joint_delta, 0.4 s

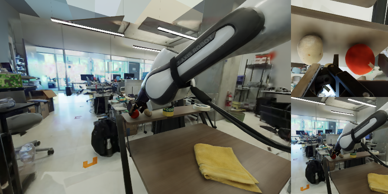R joints 22 71 -4 -56 2 165 3, 859 308 158, 57 19 -80, -30 95 1, 69. Camera 364 476 340, 90 -40 -18, -40 -92 3

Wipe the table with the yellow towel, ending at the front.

R435255554144484520390501
